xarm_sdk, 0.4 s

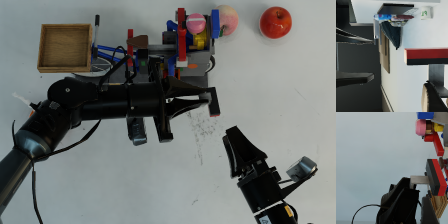R 300 -116 249, 90 44 2, 2 -1 -100, 31. L 363 -55 276, 18 -95 -26, 98 18 3, 13. Camera 96 -8 934, 34 1 -94, 2 -100 0
right.set_servo_cartesian([300.5, -115.8, 249.1, -88.9, -0.9, -64.1])
right.set_gripper_position(267)
left.set_servo_cartesian([362.9, -54.8, 275.9, 173.5, 74.9, 93.9])
left.set_gripper_position(112)

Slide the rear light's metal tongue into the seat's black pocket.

right.set_servo_cartesian([298.0, -110.6, 242.7, -89.4, -0.8, -64.2])
right.set_gripper_position(262)
left.set_servo_cartesian([362.1, -54.5, 276.0, 173.7, 75.1, 94.0])
left.set_gripper_position(0)
